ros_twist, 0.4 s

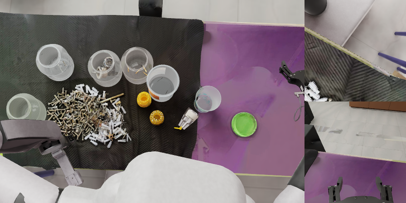R 474 -316 217, 80 23 -56, 27 -96 0, 70. L 121 357 8, 0 1 -100, -64 77 1, 9. Camera 108 55 1270, 17 3 -99, 18 -98 0

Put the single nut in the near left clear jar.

right_twist: {linear: {x: 0.000, y: 0.000, z: 0.000}, angular: {x: 0.00, y: 0.00, z: 0.00}}
right_gripper: {position: 0.070}
left_twist: {linear: {x: 0.000, y: 0.000, z: 0.000}, angular: {x: -0.01, y: 0.00, z: -0.01}}
left_gripper: {position: 0.006}
